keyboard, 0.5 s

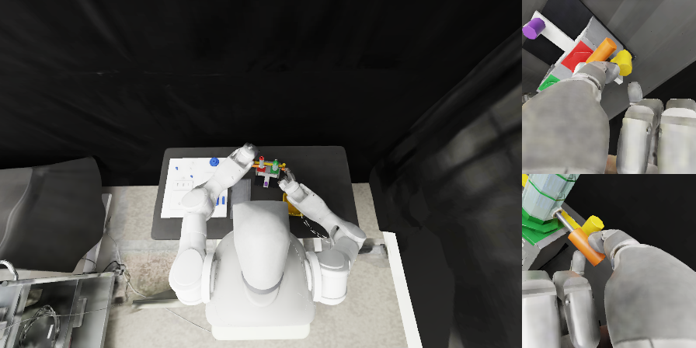R 138 1171 497, -36 8 93, 6 -99 11, 14, tips -37 -84 194, -36 -104 194, -19 -77 100, 0 -79 94, 19 -84 81. L -49 1137 551, -9 100 2, 18 0 98, 21, tips -41 83 194, -39 110 195, -17 76 101, 2 78 95, 22 81 85. Camera 1268, -1 93 37, 100 1 0

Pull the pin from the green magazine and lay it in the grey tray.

R> d22 s6 x14 L> z2
